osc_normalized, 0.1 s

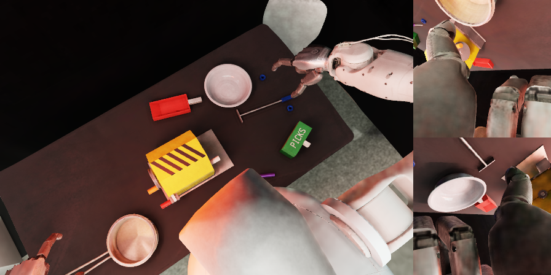R 373 -440 161, 5 33 -94, -99 16 0, 94, tips -68 -39 197, -71 -153 197, -28 -77 96, -8 -81 89, 10 -88 81. L 331 396 222, 0 -34 -94, 100 1 0, 98, tips -67 38 195, -71 155 195, -29 79 95, -10 81 92, 9 87 81. Camera 188 45 1038, 22 -17 -96, -61 -79 0

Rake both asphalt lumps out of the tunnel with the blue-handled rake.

[-0.048, -0.084, -0.202, -0.019, 0.029, -0.103, -1.00, 0.000, 0.000, 0.000, 0.000, 0.000, 0.000, 0.000, 0.000, 0.000, 0.000, 0.000, 0.000, 0.000, 0.000, 0.000, 0.000, 0.000, 0.000, 0.000, 0.000, 0.000, -1.00, 0.000, 0.000, 0.000, 0.000, 0.000, 0.000, 0.000, 0.000, 0.000, 0.000, 0.000, 0.000, 0.000, 0.000, 0.000]
